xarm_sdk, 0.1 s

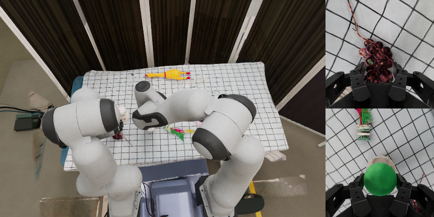R 373 112 135, 0 0 -100, -86 52 0, 58. L 343 331 26, -1 1 -100, -48 88 1, 52. Camera -145 27 1184, 49 0 -87, -3 -100 -2
right.set_servo_cartesian([373.2, 112.5, 134.5, -179.8, 0.0, -121.1])
right.set_gripper_position(582)
left.set_servo_cartesian([343.3, 331.0, 26.0, 179.4, -0.2, -151.5])
left.set_gripper_position(523)

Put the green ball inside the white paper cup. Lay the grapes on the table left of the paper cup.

right.set_servo_cartesian([372.9, 112.3, 134.4, -179.9, -0.1, -121.1])
right.set_gripper_position(424)
left.set_servo_cartesian([341.5, 329.6, 27.7, 179.6, 0.0, -151.4])
left.set_gripper_position(125)
